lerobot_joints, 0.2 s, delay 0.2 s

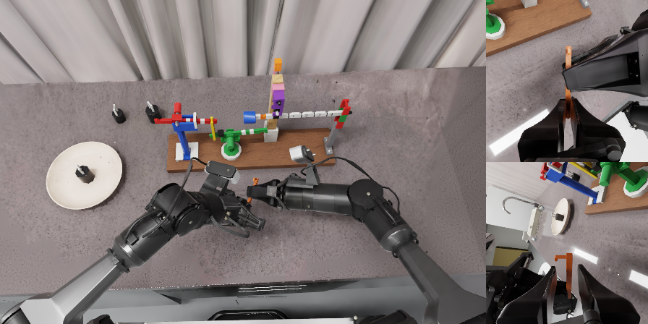R joints 20 78 -53 80 51 -33, 276 -24 173, 27 89 -38, 25 -44 -86, 24. L joints -45 82 -79 -8 58 -17, 237 4 161, 27 -46 -85, -49 -82 29, 5. Camera 2 9 852, 45 -1 -89, -3 -100 0
{"right_j1.pos": 20.1, "right_j2.pos": 78.2, "right_j3.pos": -52.6, "right_j4.pos": 79.9, "right_j5.pos": 51.0, "right_j6.pos": -32.8, "right_grip.pos": 24, "left_j1.pos": -45.1, "left_j2.pos": 82.3, "left_j3.pos": -78.6, "left_j4.pos": -7.9, "left_j5.pos": 58.1, "left_j6.pos": -17.5, "left_grip.pos": 5}

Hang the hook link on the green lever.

{"right_j1.pos": 21.6, "right_j2.pos": 78.8, "right_j3.pos": -52.3, "right_j4.pos": 81.0, "right_j5.pos": 48.8, "right_j6.pos": -33.6, "right_grip.pos": 23, "left_j1.pos": -45.1, "left_j2.pos": 82.3, "left_j3.pos": -78.6, "left_j4.pos": -7.9, "left_j5.pos": 58.1, "left_j6.pos": -17.5, "left_grip.pos": 0}
